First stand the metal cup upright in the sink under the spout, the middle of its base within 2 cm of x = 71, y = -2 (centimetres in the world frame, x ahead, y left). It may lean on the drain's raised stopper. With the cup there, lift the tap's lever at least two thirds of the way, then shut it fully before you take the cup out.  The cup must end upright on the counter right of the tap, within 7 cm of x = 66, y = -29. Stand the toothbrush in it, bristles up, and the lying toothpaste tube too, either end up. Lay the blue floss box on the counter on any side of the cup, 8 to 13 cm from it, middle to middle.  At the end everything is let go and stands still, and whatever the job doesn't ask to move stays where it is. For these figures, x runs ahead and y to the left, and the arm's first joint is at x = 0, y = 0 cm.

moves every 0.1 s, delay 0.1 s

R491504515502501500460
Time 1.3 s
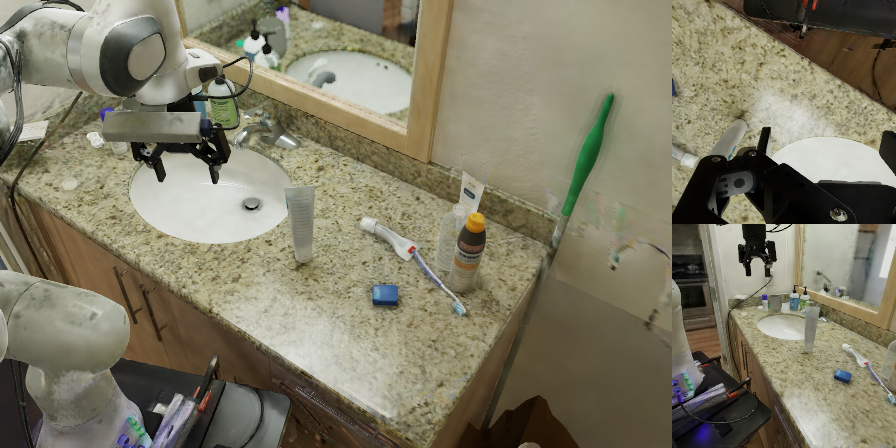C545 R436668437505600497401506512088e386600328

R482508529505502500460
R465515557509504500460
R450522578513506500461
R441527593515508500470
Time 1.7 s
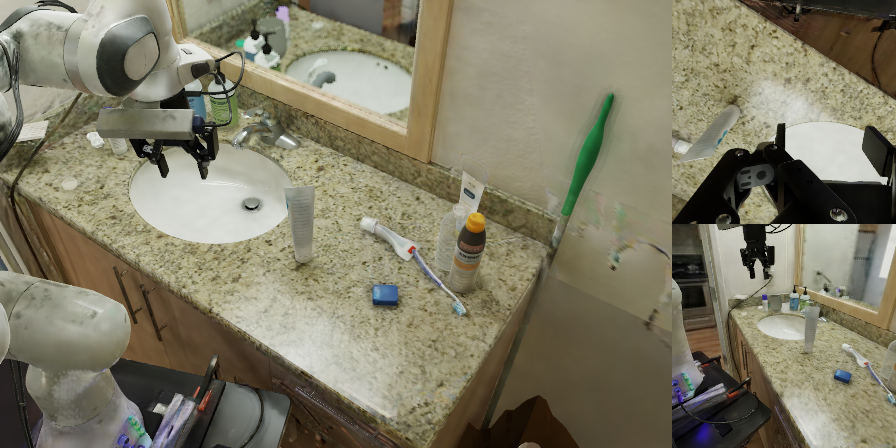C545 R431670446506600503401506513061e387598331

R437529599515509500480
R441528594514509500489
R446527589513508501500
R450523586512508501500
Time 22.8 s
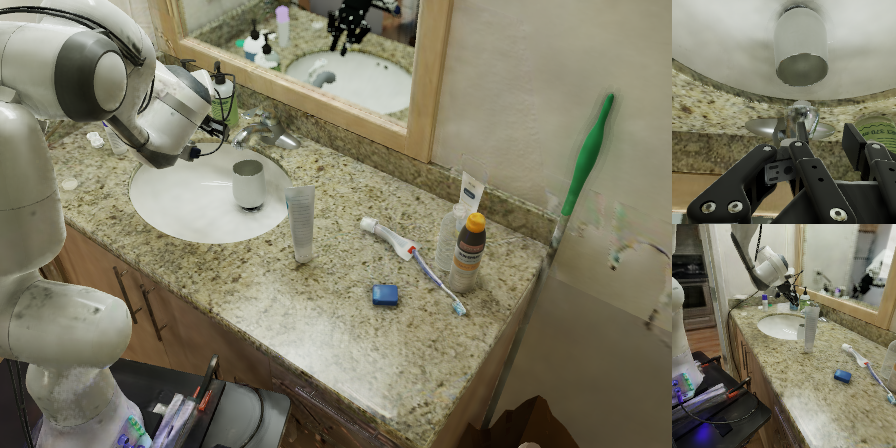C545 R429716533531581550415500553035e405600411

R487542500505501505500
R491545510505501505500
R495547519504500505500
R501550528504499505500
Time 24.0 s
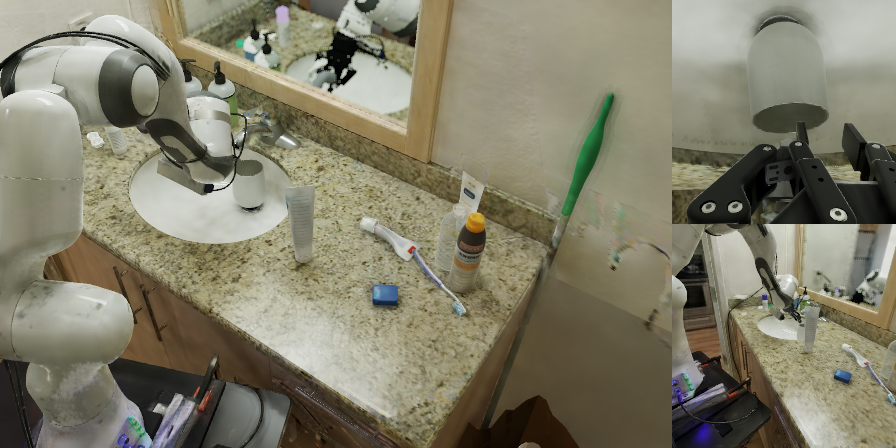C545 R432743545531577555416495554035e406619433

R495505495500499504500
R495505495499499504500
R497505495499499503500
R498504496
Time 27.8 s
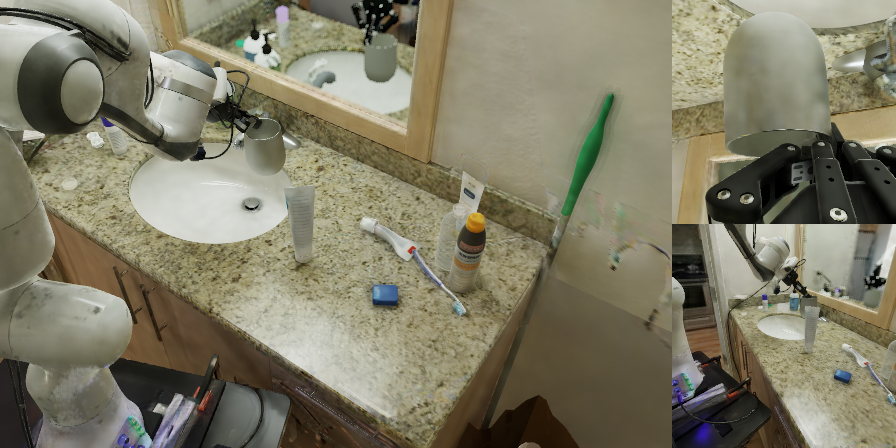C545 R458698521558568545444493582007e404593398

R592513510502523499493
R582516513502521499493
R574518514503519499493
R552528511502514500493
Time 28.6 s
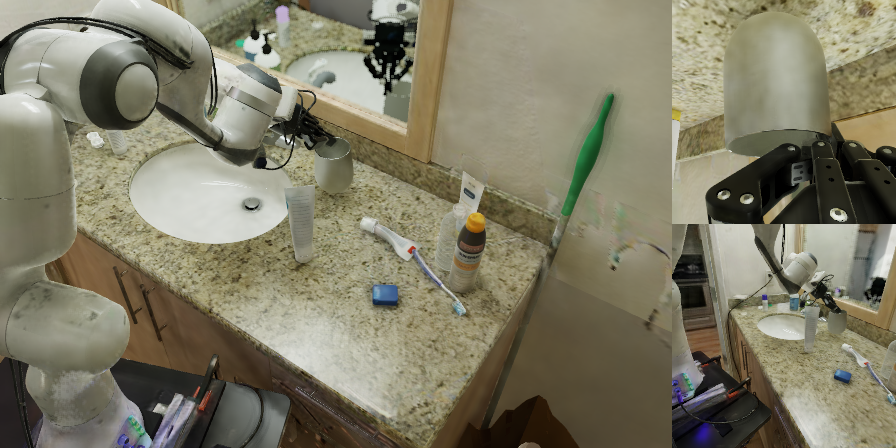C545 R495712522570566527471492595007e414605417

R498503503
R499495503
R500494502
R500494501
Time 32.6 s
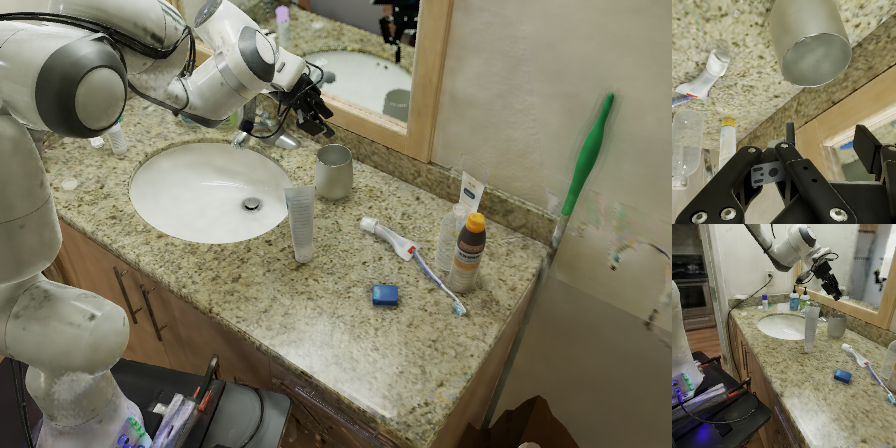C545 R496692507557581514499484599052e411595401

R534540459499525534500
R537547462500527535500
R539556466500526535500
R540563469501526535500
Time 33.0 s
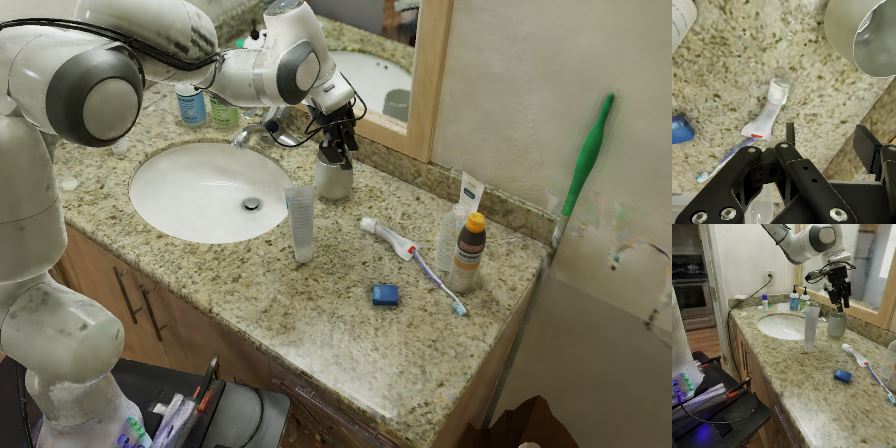C545 R506701489529596502532488594052e417597401

R532567481501520529500
R525569492501515522500
R511561506501507514500
R501552516501501508500
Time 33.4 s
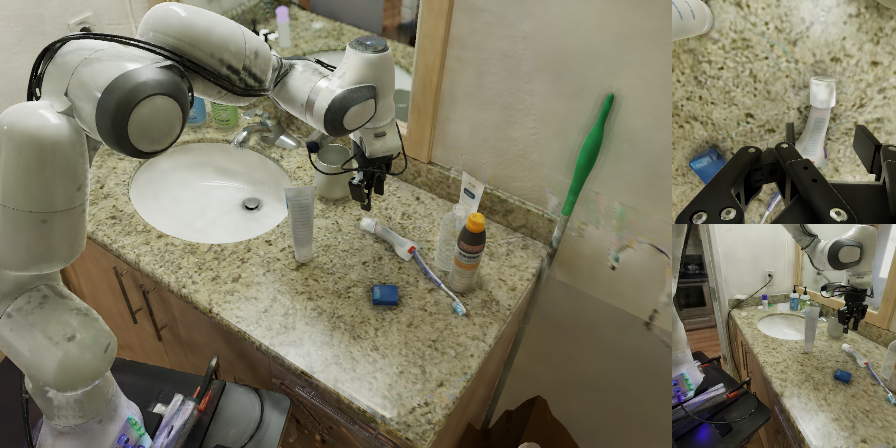C545 R516719477505600498554499584052e428605407

R496531520502498504500
R497515520503497502500
R500505516503498502500
R501502513503499502500
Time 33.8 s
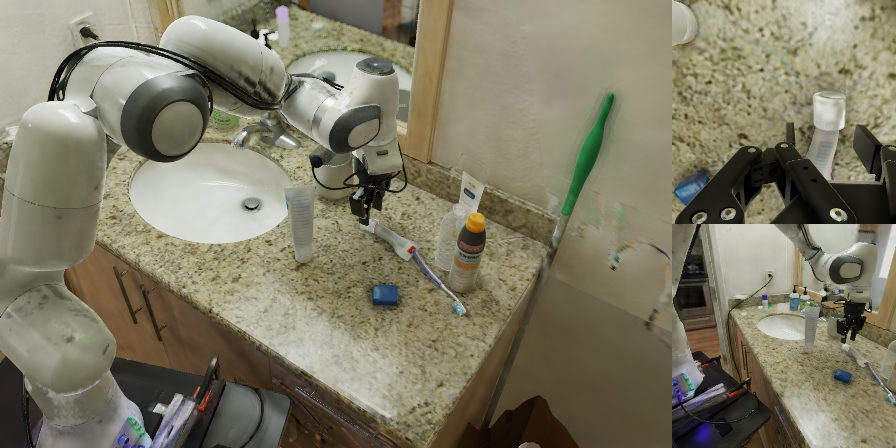C545 R515728479502600497554501584052e432609411

R501503511503499502500
R500505510502499502500
R500505510502499502500
R500505509502499502500
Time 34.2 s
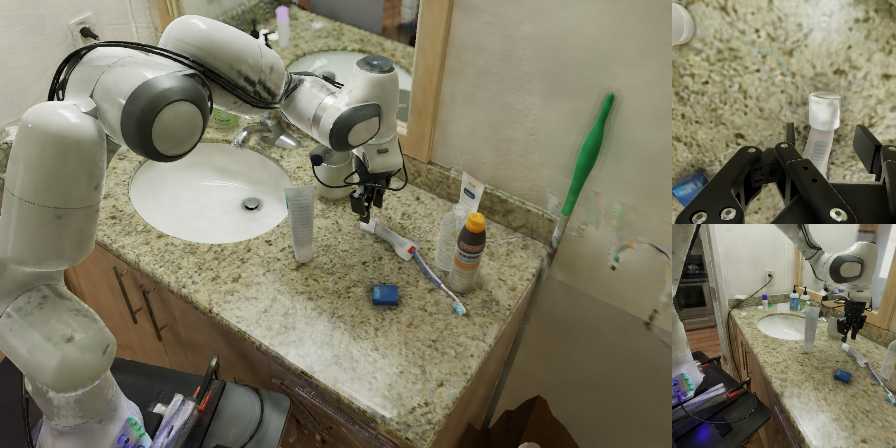C545 R515727480502600498554501584052e432610411

R501505507
R501504504
R501503502
hold
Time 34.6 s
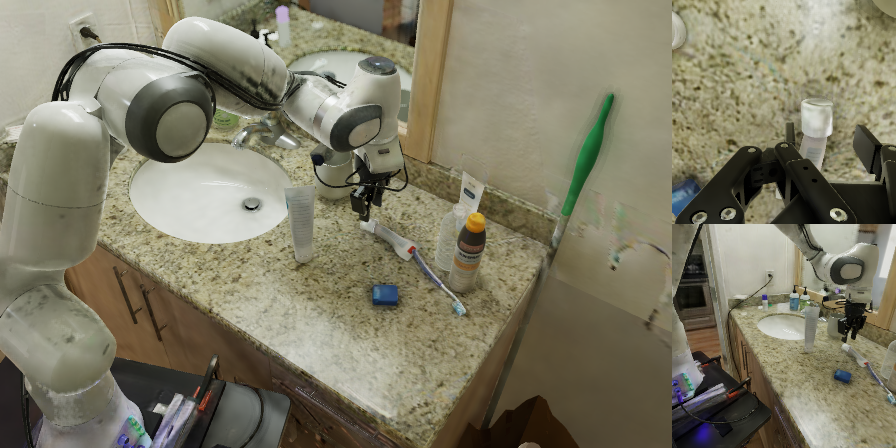C545 R515729482501600500553500585052e433611412

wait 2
R499498499
R499499498
R499499498
R499499498
R499499498
R499499499
R498499499
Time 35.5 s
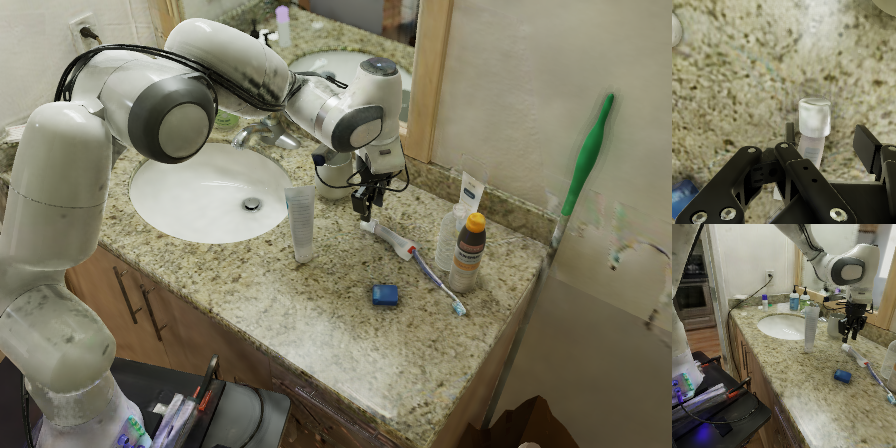C545 R516729482500600500553500585052e433611413

R498499499
R499499499
R499499499
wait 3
R499510498
R498521498500498500500
R498531498
R500540499
R502534501
R503525502
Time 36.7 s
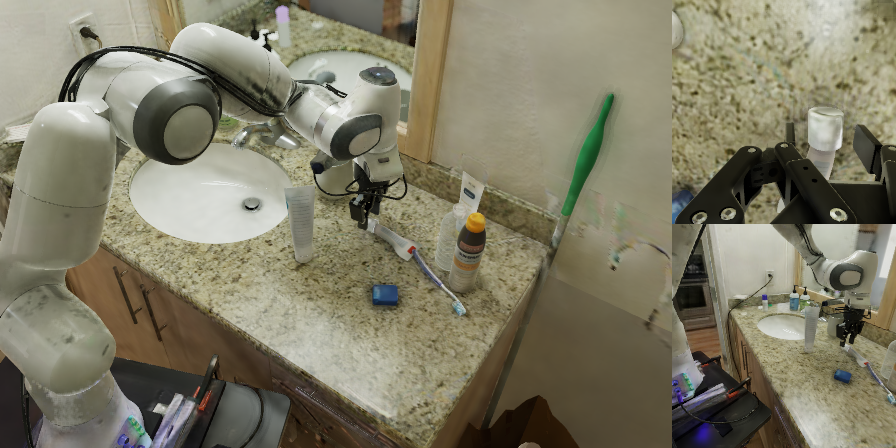C545 R514735481499600498552502586052e434613414

R503515502
R503508503
R503506503502500498460
R503506503502500498460
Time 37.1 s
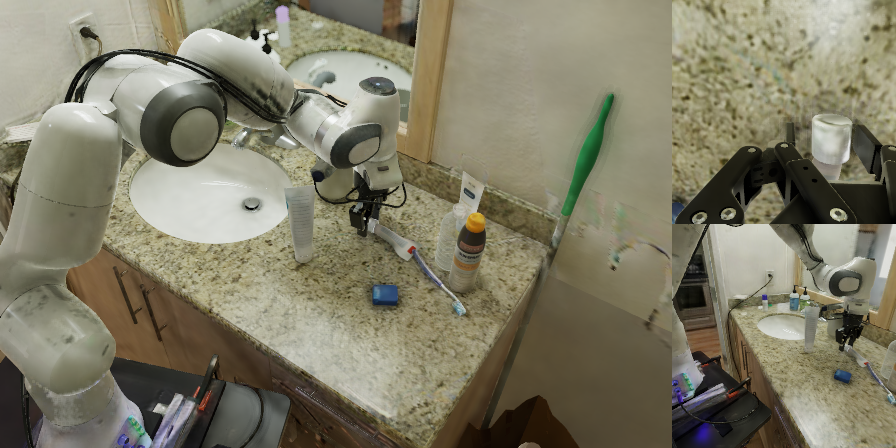C545 R514739481499600498551502586051e435615415

R503506503502500499460
R502507502501500499460
R501504501501500499469
R501502500500500500470
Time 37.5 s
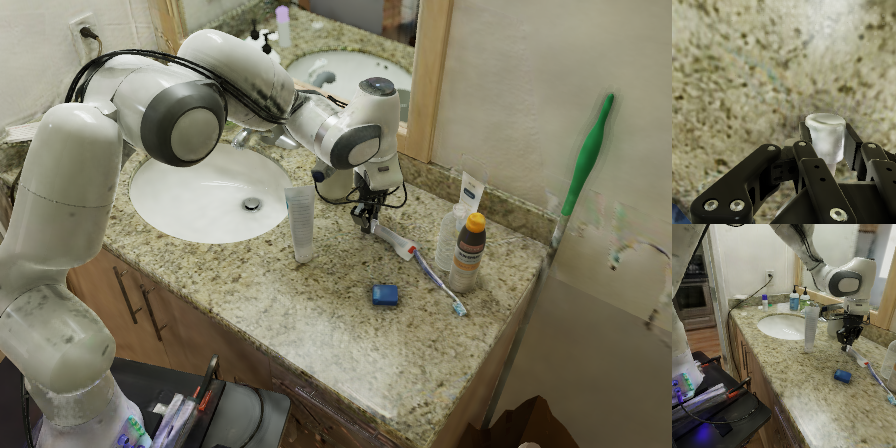C545 R515739482500600500551500586030e436615415

R500502499500500500470
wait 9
R493489504
R487477509
R483449514505501506490
R480421518510503510490
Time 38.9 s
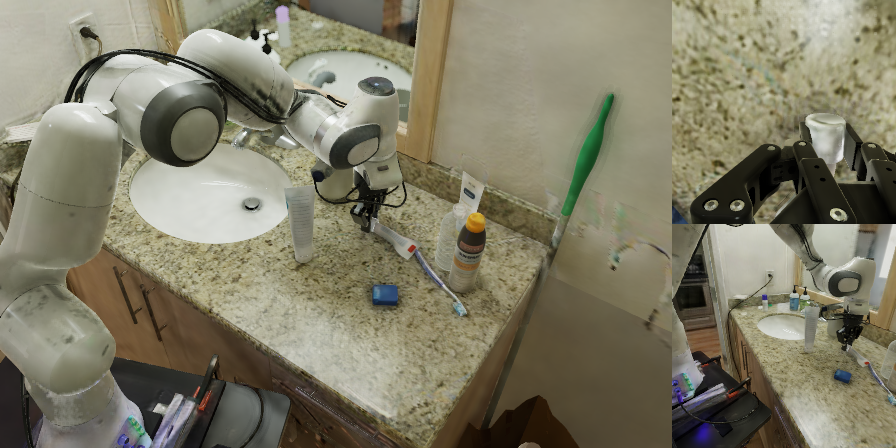C545 R514738483500600501551500586030e435614414

R477394525522506523490
R475379531533508534490
R476385532537509537490
R479398532537508536490
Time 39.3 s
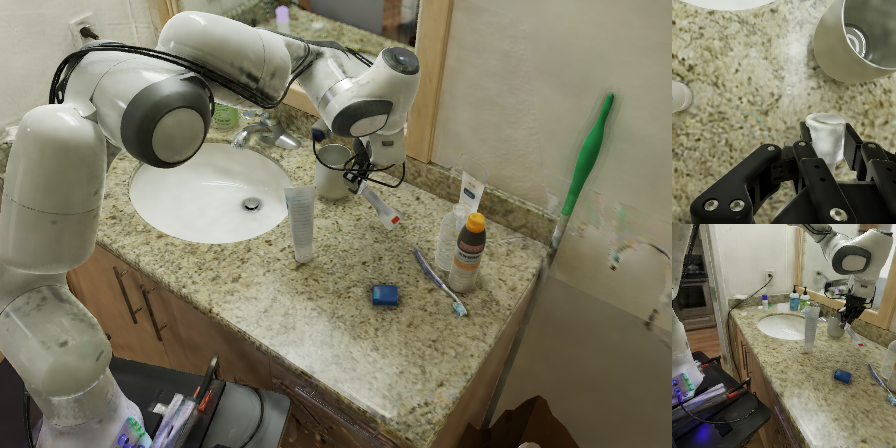C545 R507713492478594525559492580030e434608407

R477414536534507534490
R472423542533506533490
R469431547531505532490
R468436550529504530490
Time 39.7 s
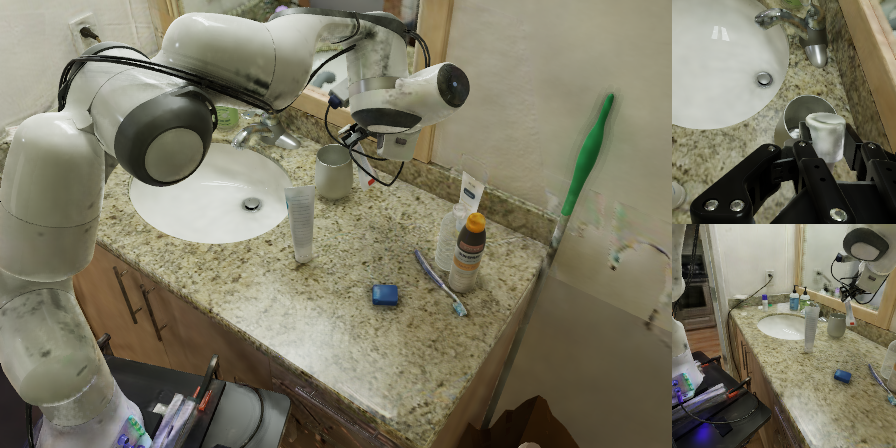C545 R501688502454565561571486568030e437606399

R469454549524503525490
R470470546520502521490
R475493535512500514490
R480510524507498509490
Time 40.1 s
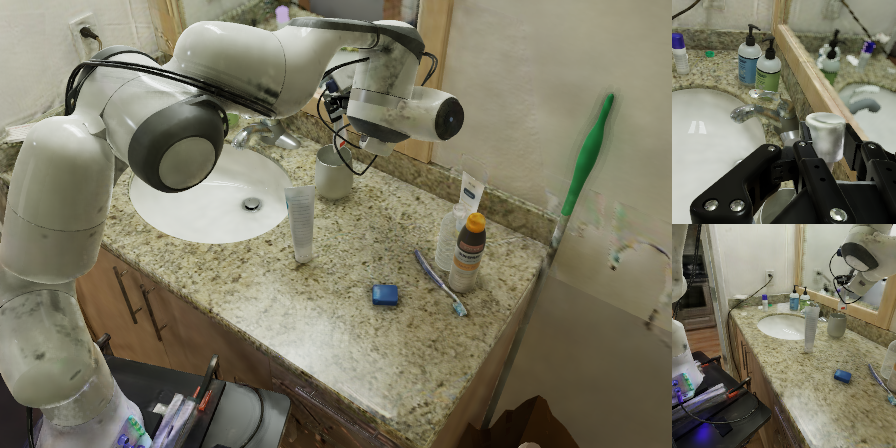C545 R494676517447535577579487560030e440608399

R489512509502498504490
R497508500500498501490
R499499498
R499493499
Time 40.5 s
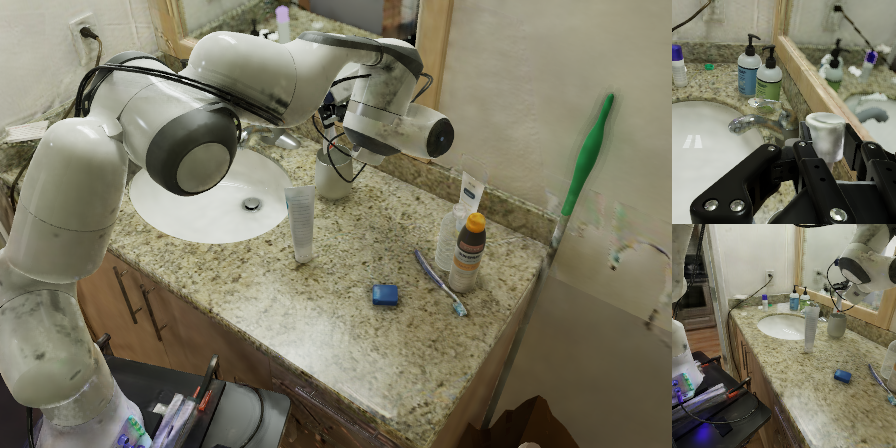C545 R491682520445529578579488560030e442611401

R498491500
R497491500
R497491500
R497491500
R497491500
R497492500
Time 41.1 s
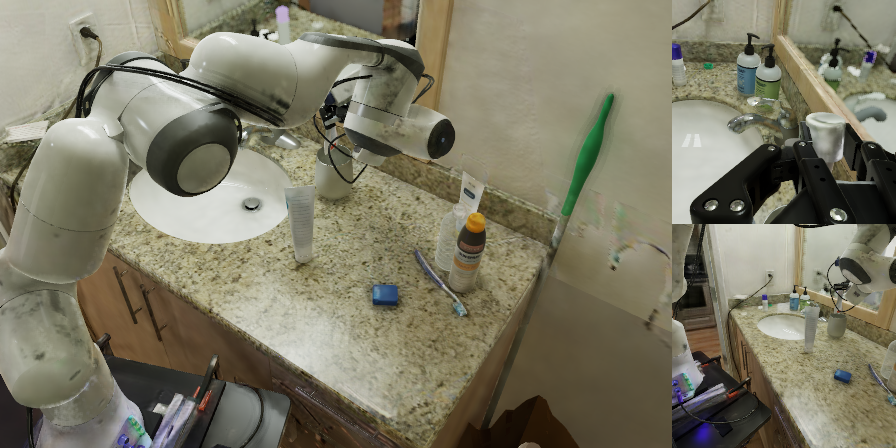C545 R491682520445529578579488560030e442611401

R496495499
R497498499
R498501498
R499502498
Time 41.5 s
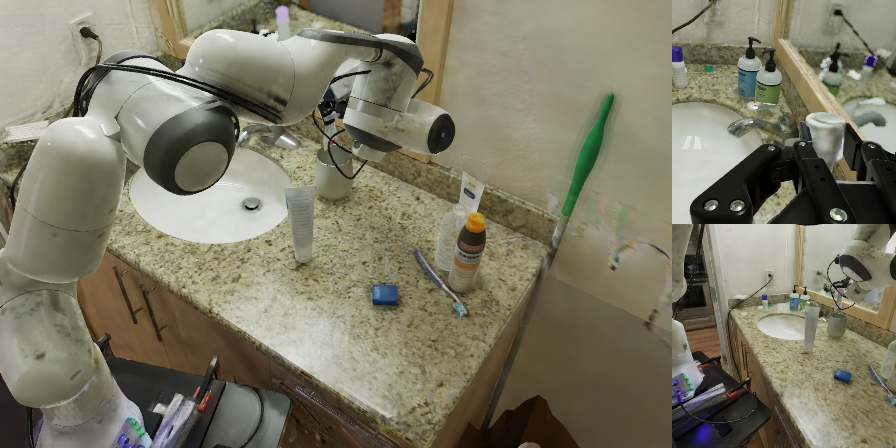C545 R491680521444529578578487561030e442610401

R500502498
R500502499
hold
hold
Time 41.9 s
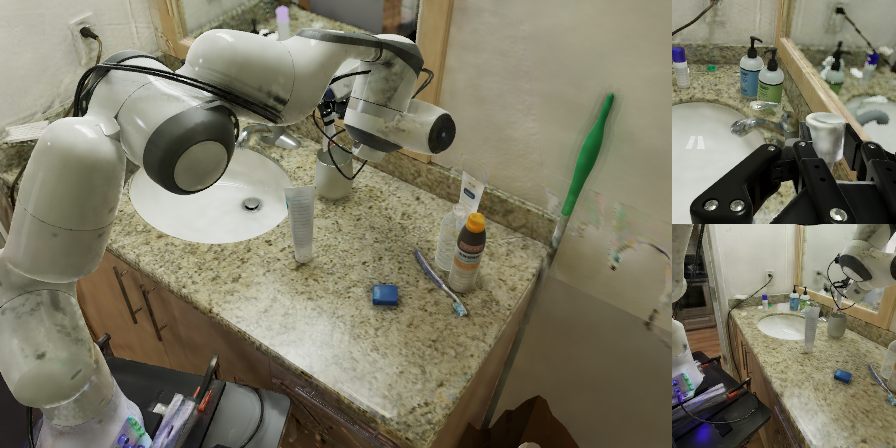C545 R491680520444529577578488561030e442610401

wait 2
R500511501
R500522502
R501539502
R501553502
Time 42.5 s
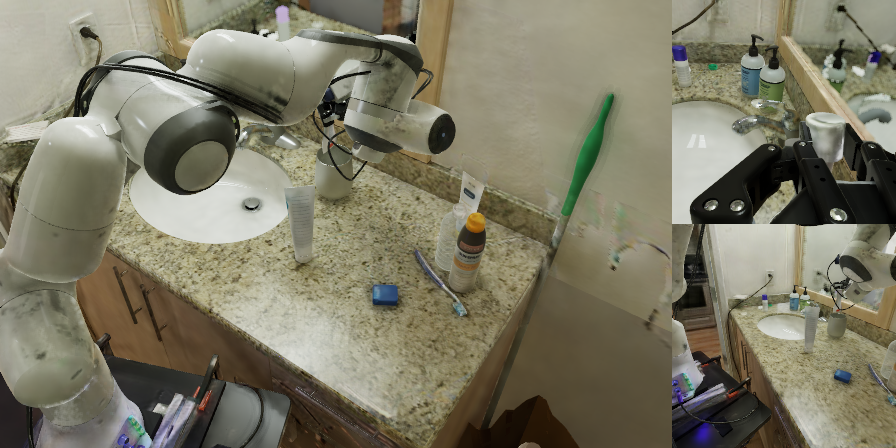C545 R490682520444530577578489561030e442611402

R503562501
R504565501
R504556502502501497490
R505546503502501497490
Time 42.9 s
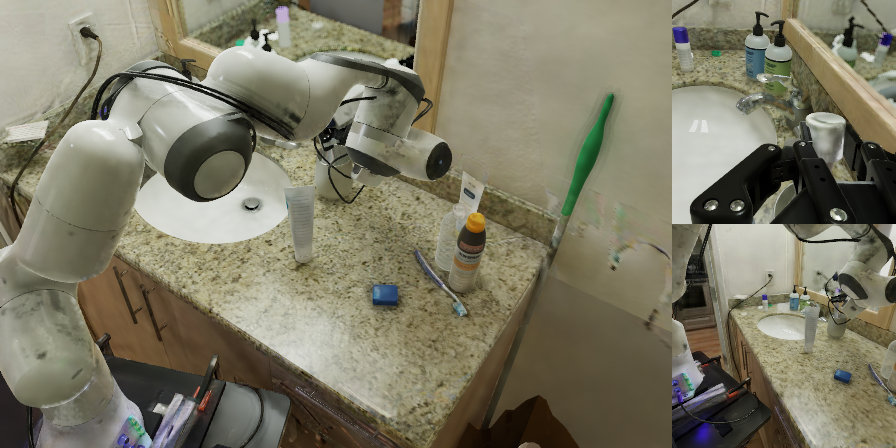C545 R490698519442530576578492562030e446616404

R505527505503501497490
R506512506503501497490
R506505507503502497490
R505503506503502497490
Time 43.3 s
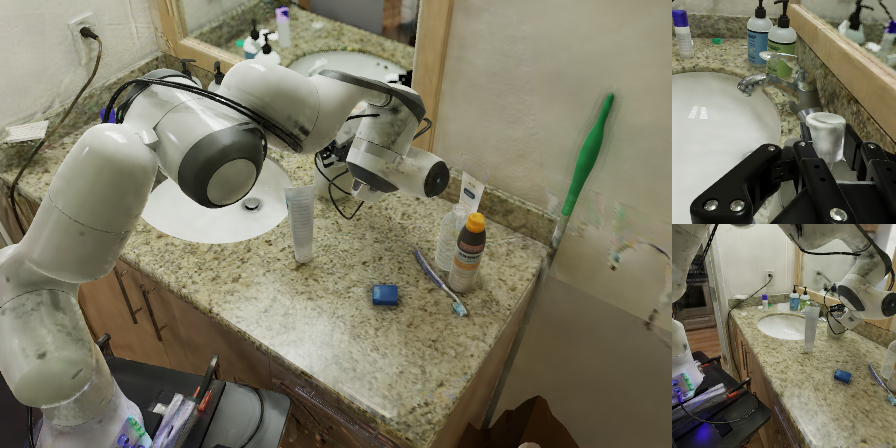C545 R490706518442530576577491563030e449620406

R505503506502502498490
R504504505502502498490
R504504505502502498490
R504504505502501498490
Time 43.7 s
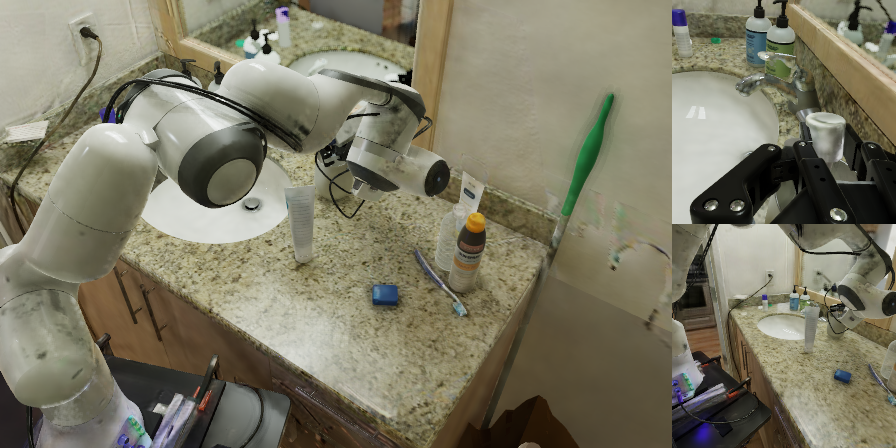C545 R490706519442531576577491563030e449620406

R503503504
R502502504
R502501503
R501500502
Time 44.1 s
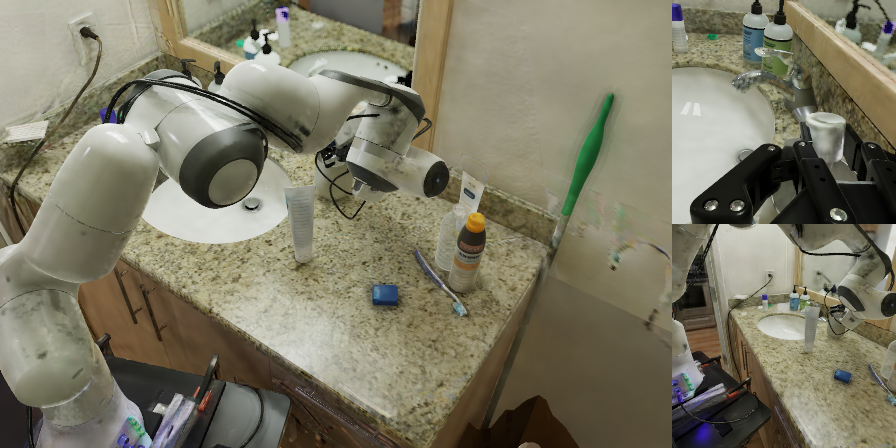C545 R491706520443531576578489562030e449621406

hold
hold
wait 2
R500500499500500500520
R500500499500500500520
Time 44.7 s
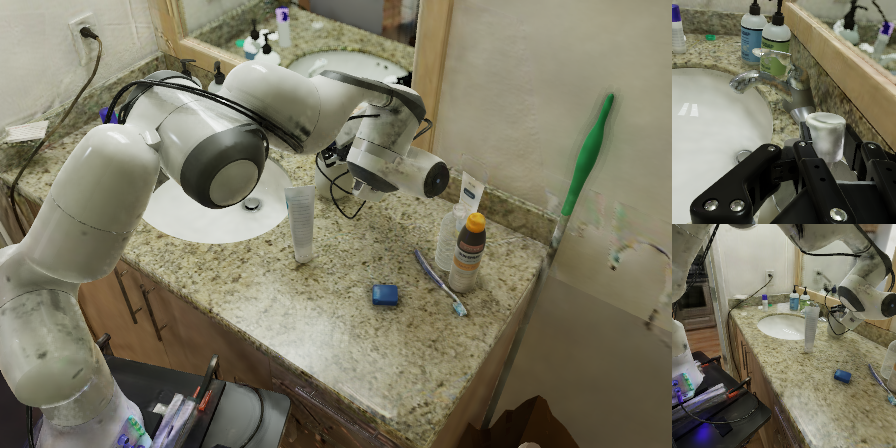C545 R491706520444530577578488562030e449621406

R500500499500500500520
R500500499500500500513
R509491486
R518483472
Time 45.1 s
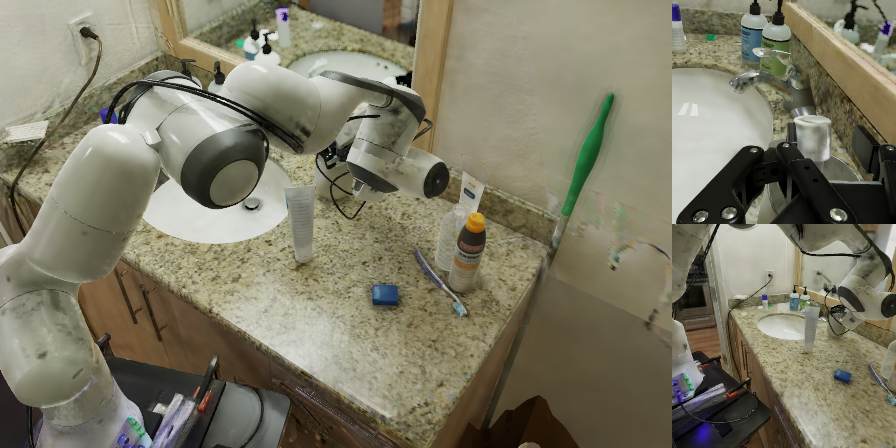C545 R491707520444530577578488562050e450621406

R530474441497503499482
R536467412494504499482
R533473386489506498485
R523480371485508498494
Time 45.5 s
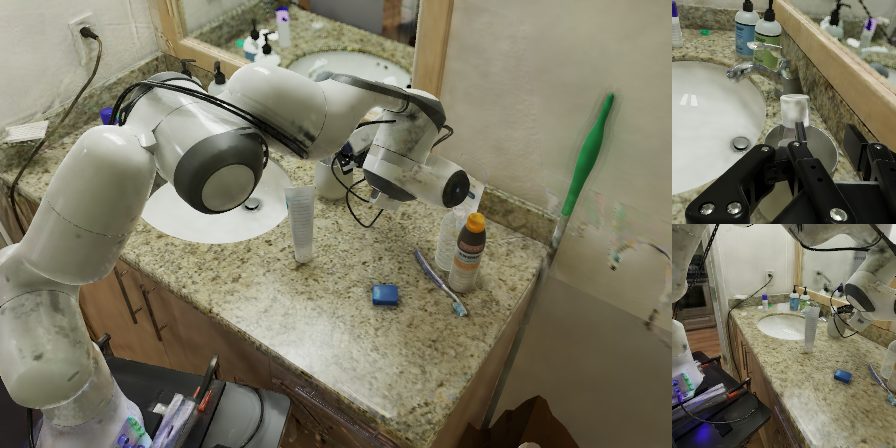C545 R503702507448533579580487558034e450618401

R516490376483509499500
R511496386483509500500
R513501398484509500500
R517506405484509500500
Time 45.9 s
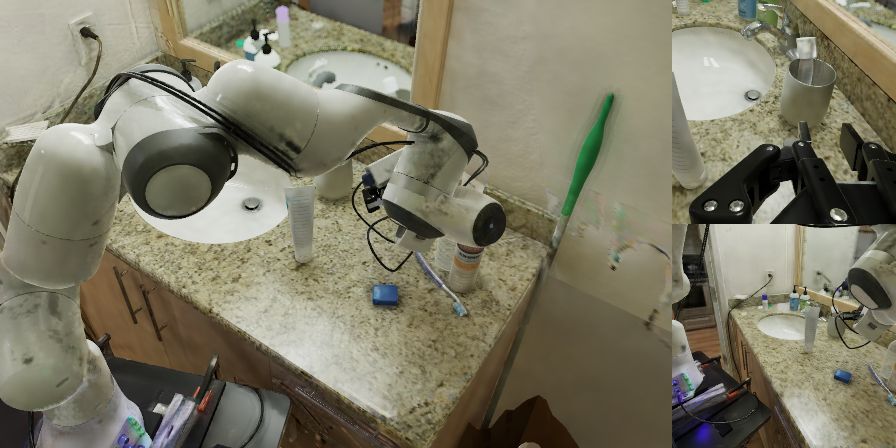C545 R516700472458546579586490551031e445608389

R525511410484509500500
R531515413484509500500
R539519418485509500500
R546522422485509500500
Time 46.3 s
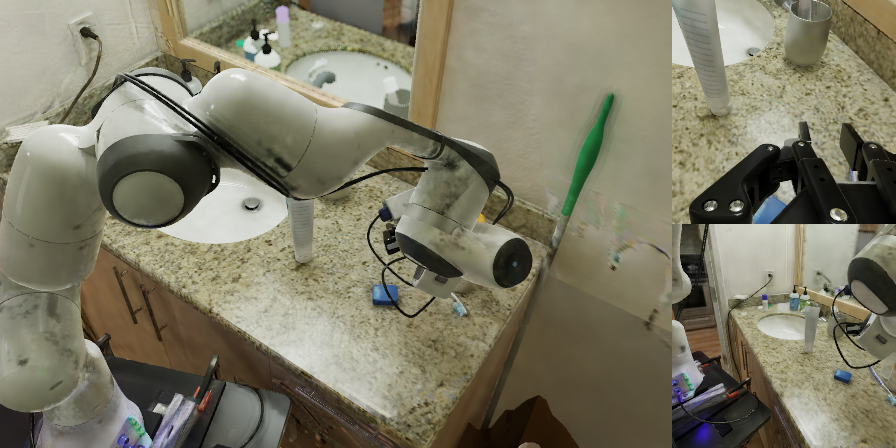C545 R526704445468557576590494543031e445606383

R554527428485509500500
R558532433485508500500
R556539447486507501500
R554543459488506502500
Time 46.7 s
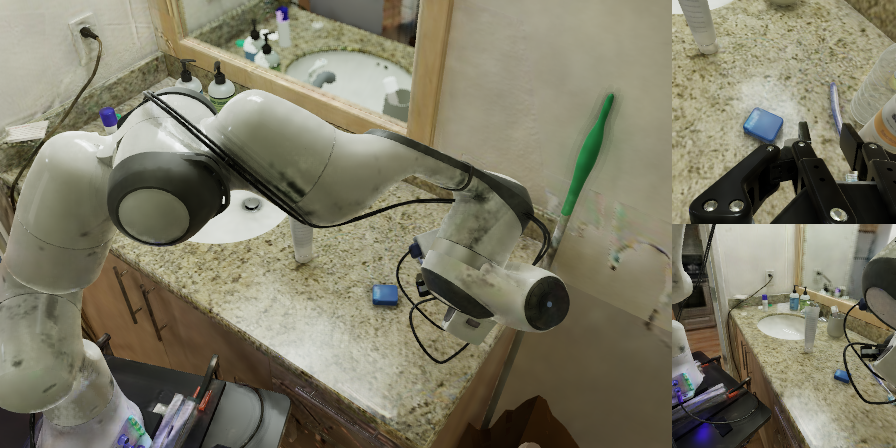C545 R541711423477566571594495534031e450611380

R544550483491504502500
R536555502493502503500
R524551516495500503500
R516543524497500503500
